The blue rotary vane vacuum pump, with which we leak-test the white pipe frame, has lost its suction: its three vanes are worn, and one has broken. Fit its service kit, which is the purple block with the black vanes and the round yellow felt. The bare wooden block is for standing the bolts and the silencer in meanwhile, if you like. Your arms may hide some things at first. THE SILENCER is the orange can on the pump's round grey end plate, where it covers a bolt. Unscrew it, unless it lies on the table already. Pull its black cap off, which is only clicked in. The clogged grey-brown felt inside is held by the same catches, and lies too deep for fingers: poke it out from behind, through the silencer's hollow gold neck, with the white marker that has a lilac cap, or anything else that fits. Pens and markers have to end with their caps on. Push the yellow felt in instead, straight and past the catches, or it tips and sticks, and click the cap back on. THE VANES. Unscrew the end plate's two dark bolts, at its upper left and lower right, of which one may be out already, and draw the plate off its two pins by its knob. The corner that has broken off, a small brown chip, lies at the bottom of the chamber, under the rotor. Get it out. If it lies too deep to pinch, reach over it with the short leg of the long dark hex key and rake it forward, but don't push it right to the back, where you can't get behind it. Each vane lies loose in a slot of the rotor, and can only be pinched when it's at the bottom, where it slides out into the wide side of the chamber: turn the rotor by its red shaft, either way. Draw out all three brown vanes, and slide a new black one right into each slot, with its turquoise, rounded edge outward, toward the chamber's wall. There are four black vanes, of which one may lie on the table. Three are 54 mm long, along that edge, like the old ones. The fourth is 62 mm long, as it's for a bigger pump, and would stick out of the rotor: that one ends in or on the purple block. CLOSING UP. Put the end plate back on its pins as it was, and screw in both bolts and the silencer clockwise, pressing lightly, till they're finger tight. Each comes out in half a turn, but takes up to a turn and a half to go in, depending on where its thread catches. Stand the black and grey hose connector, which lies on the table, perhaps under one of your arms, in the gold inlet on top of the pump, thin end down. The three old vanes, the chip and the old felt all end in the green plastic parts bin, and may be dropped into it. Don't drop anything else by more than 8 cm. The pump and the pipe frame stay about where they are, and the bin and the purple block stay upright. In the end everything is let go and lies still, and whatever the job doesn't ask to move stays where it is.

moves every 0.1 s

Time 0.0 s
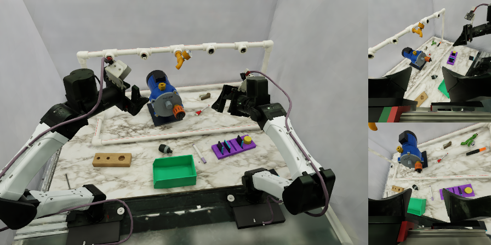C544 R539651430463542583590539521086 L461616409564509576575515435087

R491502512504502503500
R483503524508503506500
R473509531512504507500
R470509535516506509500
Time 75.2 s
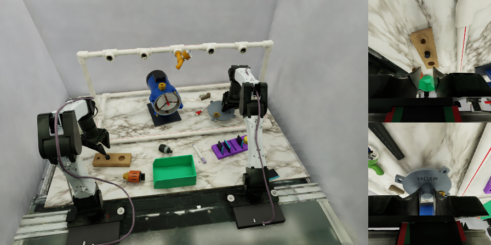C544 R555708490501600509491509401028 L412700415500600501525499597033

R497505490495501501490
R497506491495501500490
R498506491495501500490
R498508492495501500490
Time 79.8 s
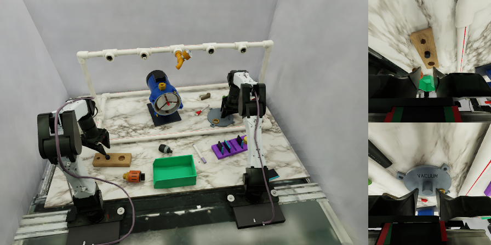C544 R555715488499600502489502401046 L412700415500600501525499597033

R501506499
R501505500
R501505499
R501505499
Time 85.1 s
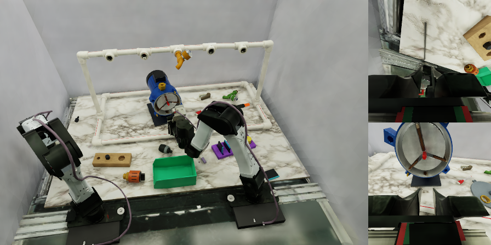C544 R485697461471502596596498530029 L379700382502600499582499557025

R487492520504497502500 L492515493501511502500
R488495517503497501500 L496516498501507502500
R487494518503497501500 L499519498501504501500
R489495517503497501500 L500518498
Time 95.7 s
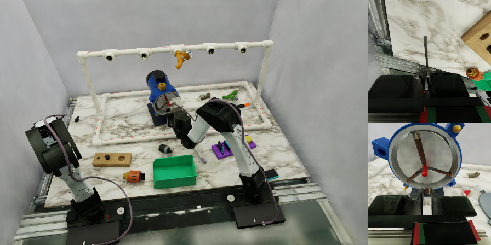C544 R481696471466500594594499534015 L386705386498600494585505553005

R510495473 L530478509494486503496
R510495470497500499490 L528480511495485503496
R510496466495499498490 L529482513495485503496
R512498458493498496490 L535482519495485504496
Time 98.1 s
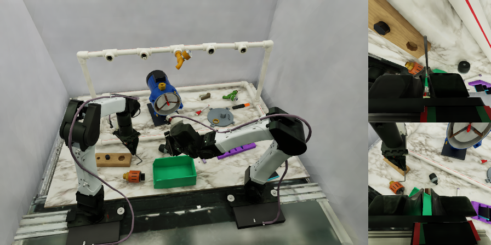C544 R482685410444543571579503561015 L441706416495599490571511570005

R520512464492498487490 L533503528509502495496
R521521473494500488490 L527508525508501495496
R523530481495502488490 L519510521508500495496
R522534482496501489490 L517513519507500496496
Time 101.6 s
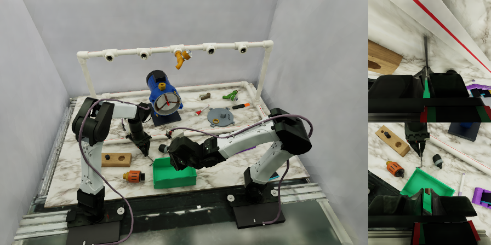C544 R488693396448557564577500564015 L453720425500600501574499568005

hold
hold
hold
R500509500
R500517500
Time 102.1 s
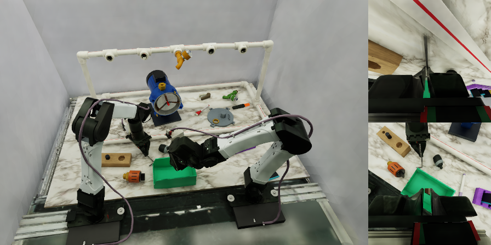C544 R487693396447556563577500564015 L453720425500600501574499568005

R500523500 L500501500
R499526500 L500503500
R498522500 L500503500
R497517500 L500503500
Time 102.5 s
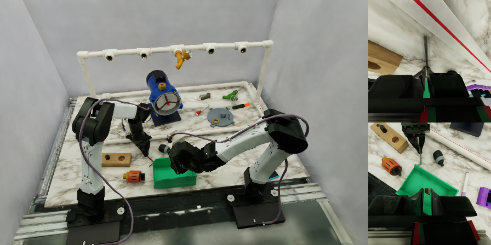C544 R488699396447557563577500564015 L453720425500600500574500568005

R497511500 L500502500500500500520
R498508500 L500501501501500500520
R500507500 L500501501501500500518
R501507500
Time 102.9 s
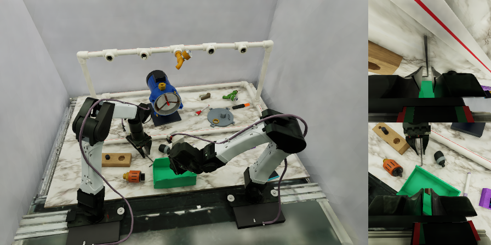C544 R487700396446555563577502564015 L453720425500600500574500568023

R502508500
R502508500499501497490
R502508500
R502505500500501498522
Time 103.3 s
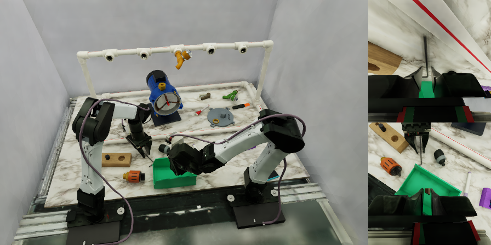C544 R487702396447557563577500564015 L453721425500600501574499568023

R501502500500501499522
R501500500500501500520
hold
hold
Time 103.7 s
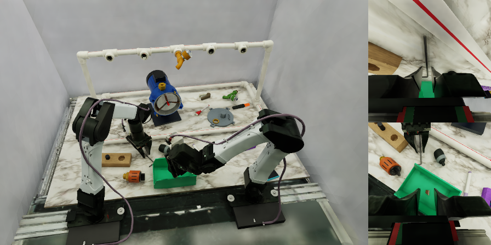C544 R487702396447557563577500564035 L453721425500600501574499568023

hold
hold
hold
hold
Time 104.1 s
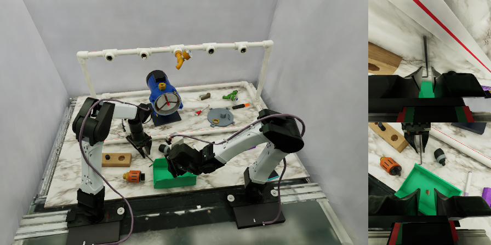C544 R487702396447557563577501564035 L453721425500600501574499568023

hold
hold
L501484500
L501469500
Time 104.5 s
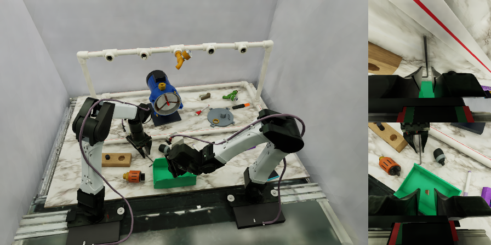C544 R487702396448557564577500563035 L453721424500600500574500568023

L501465500
L505455506508505501500
L509451509514510503500
R501485501 L511457510519514506500
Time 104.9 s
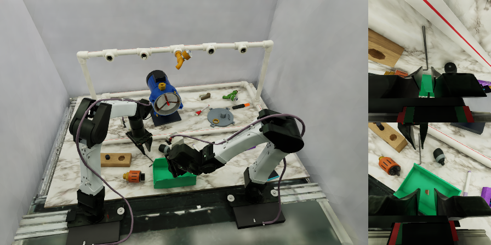C544 R488702396448557564578500563035 L455712424499600504576498564023

R503470502499500499500 L511464514521516508500
R502467502 L505475515518512507500
R508460508494501500500 L502481517518511508500
R519465513490503497500 L502482519519511508500
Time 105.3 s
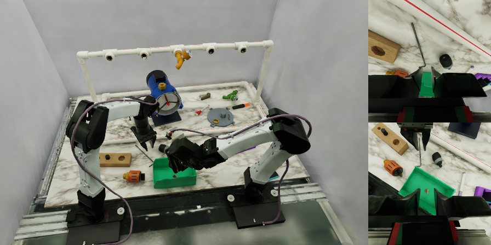C544 R489695397450559563578500562035 L458707425495598518584494554023

R525475514488503494500 L503483517518511508500
R531483514485503492500 L505482517520512509500
R535491512482502490500 L505481518522512510500
R531496509483501491500 L502483517520510509500
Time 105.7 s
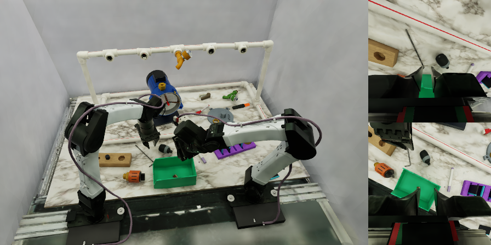C544 R497690404458568561583501556035 L461705426492595530590494544023

R532495508482500491500 L504481519521510509500
R533493507481499492500 L505479521522510510500
R527492506484498494500 L503480520520508509500
R530491509483499494500 L505478520522509509500
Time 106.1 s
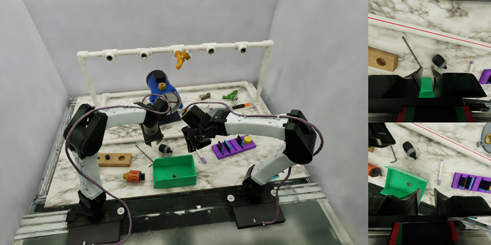C544 R510689410471581550587501549035 L464703428489588545595496532023

R531492508482498493500 L505477521523509510500
R525493506484498494500 L504477520521507509500
R528494509483499493487 L507475521523507510500
R530497507481498492487 L507474523524507511500
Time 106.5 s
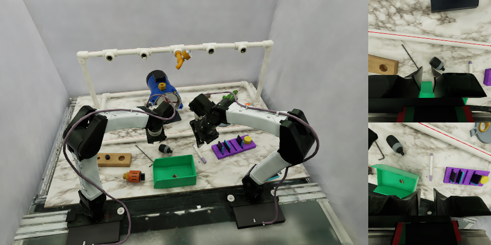C544 R519688415480590539590501544028 L467701430487580559597500522023

R526496506483498494490 L505476521522506509500
R530494510482500493500 L507473521523505510500
R531493508481499493500 L507471523525505510500
R525493506483498495500 L506472521523504509500
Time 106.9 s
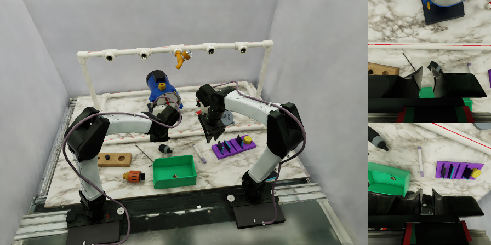C544 R528687419488596527592500540023 L470699433485570570599505515023

R530494508482500494500 L508472521524503510500
R533494506481500494500 L509469522526502511500
R527493506483500496500 L507471520523501509500
R524508505485500497500 L509473520524500511500
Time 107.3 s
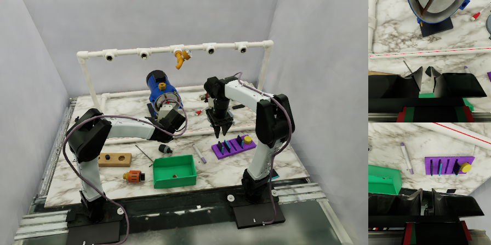C544 R538687425498599513594497534023 L474695435486555582599512510023

R519522500486498497500 L509474522525499512500
R512521498489498499500 L507478519521498511500
R507530498492498501500 L510479519522497512500
R502536497496498502500 L511476521525496512500
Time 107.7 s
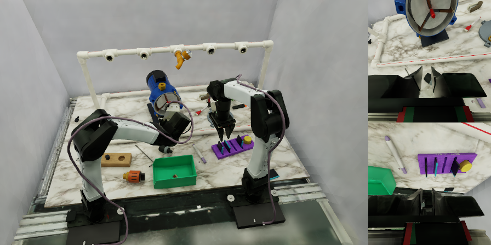C544 R544694425503600502594496534023 L478691440483537591597520510023

R498529498498498503500 L517472524528493513500
R496519501499499504500 L520470524529491514500
R495507504500499504500 L520466530526487510500
R496503503500499504500 L519460536524485506500
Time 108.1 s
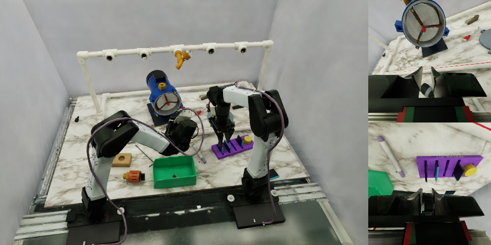C544 R544699425503600502594496535023 L485691446477514596592534517023

R497502500498499504500 L508458542519487500500
R498502499498499504500 L496462540514490497500
R498502498498499503500 L485471535509492497500
R499502498 L485478528506494497500
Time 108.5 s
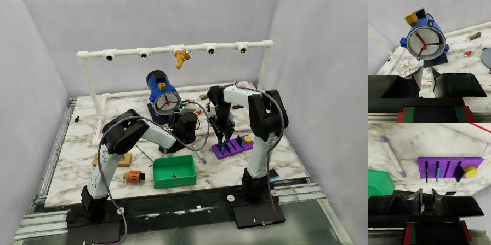C544 R543699426501600502593499536023 L486684456470503595591532527023

R499502498 L492485524504496497500
R499501498 L497490521503499498500
L498490522503499498500
L498492521503500498500
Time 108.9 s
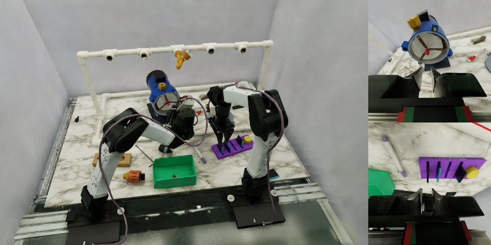C544 R543700425500600501593500536023 L484683460468502595590532530023

L497492520503500498500
L498491519503500498500
L500489519503500497500
L500489519503500497500
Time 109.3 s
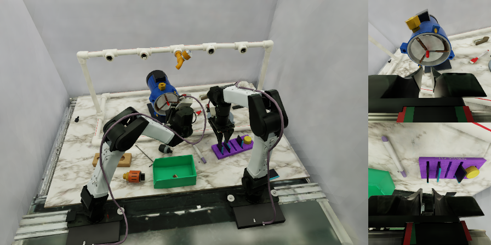C544 R543700425500600501593500536023 L482683463468502595590532530023

L499489517503500497500
L499492514
L500494511
L502494510
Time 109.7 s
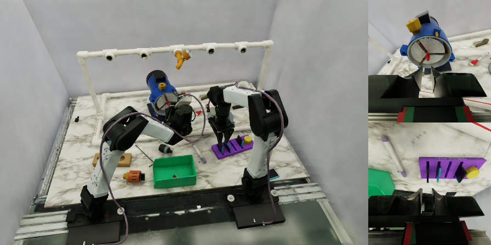C544 R543700425500600501593500536023 L482682464468501595590531530023

L502493509
L501493509
L501493508
L500496505
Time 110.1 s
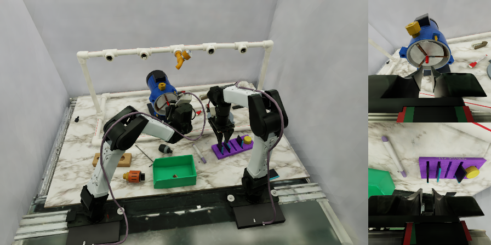C544 R543700425500600501593500536023 L482681466468501595591529531023

L500498503
hold
hold
hold
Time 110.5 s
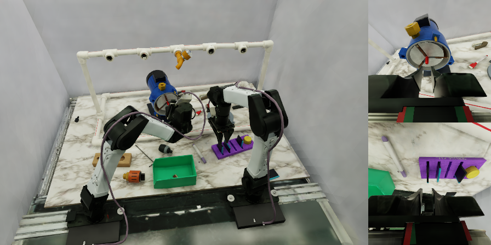C544 R543700425500600501593500536023 L482681467468501595590530531023

hold
R500504500 L499499501500500500500
R501507500 L499499502500500501500
R501509499499501500500 L498499503
R501510501 L498499504499500502500
R500511503500501500500 L498500505499500502500
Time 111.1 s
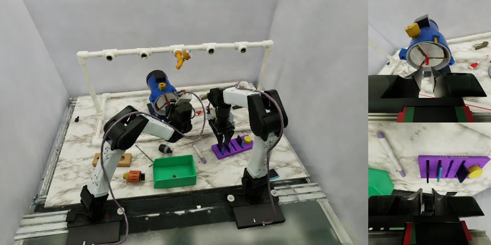C544 R543701424501600499593500536023 L482681467468500595590531531023

R501511503 L498500504
R500508504 L498502503
R500505504 L499503501
R499503505 L499502500
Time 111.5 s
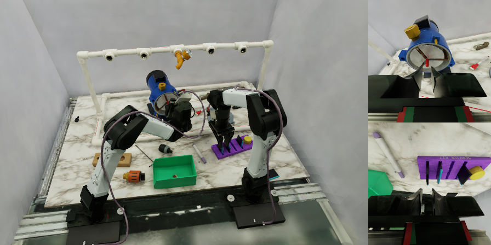C544 R544704424501600498593500536023 L482681468468500595590531531023

R500503504 L499502500
R500503503
R500502503
R500502503
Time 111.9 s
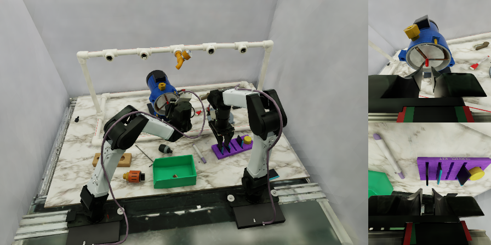C544 R544704424501600499593500536023 L482681468468500595590531530023

R500501502
hold
hold
hold
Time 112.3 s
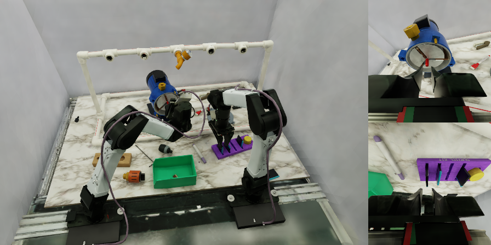C544 R544704425500600499594500535023 L482681468468501595590532530023

hold
R500504500 L499500503
R500507500 L498500506500500501500
R500510500 L497500508
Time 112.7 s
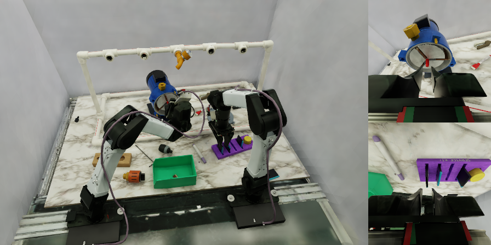C544 R544705425500600499594500535023 L481681469468501595590533530023

R500510500 L498500509
R499510501 L499500508
R499510502 L500499508
R499508502 L500499506
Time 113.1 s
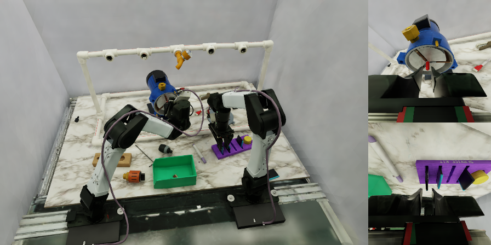C544 R544708424501600499594500535023 L480681471467501595589533530023

R499505502 L501499504
R499502501 L501500502
L502500501
L502500501
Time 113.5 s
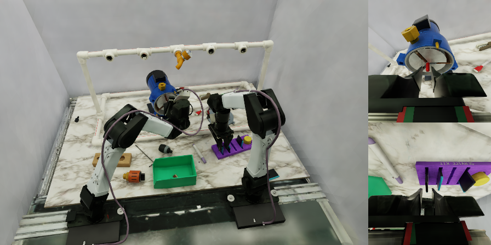C544 R544709425500600499594500535023 L480681472468501595589533530023

hold
hold
hold
hold
hold
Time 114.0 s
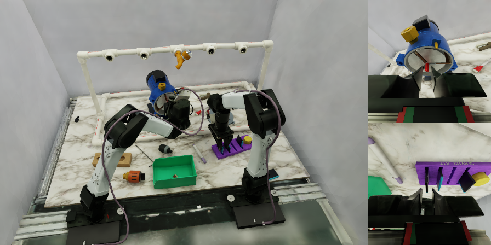C544 R544709425500600499594500535023 L480681472468501595589533530023

L500500500500500500476
L500500500500500500476
L500500500500500500486
L501500500500500500492
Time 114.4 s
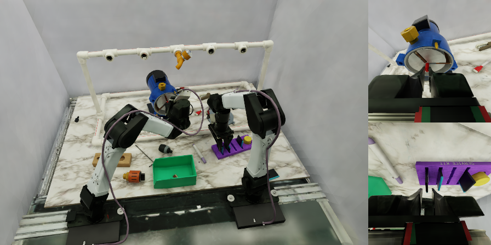C544 R544709425500600499594500535023 L480681472468501595589533530009

L500500500500500500491
L501500500500500500491
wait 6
L500500500506500484491
L500500500512500467491
L499500499517500453491
L499500499521502443491
